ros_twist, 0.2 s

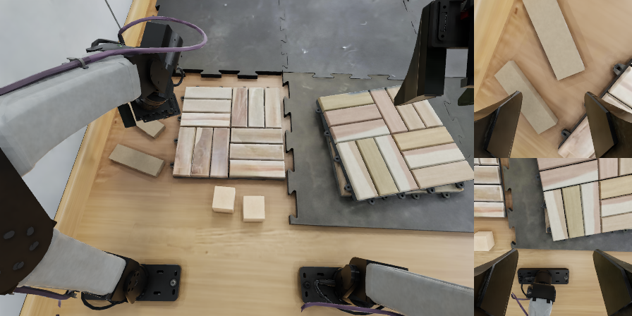R 267 -271 310, 46 0 -89, 0 -100 0, 87. L 368 234 98, 39 51 -77, 49 -82 -29, 72. Camera 58 3 560, 40 1 -92, 1 -100 -1

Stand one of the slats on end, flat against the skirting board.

right_twist: {linear: {x: 0.000, y: 0.000, z: 0.000}, angular: {x: 0.00, y: 0.00, z: 0.00}}
right_gripper: {position: 0.087}
left_twist: {linear: {x: 0.060, y: 0.066, z: -0.005}, angular: {x: -0.04, y: -0.54, z: 0.45}}
left_gripper: {position: 0.072}
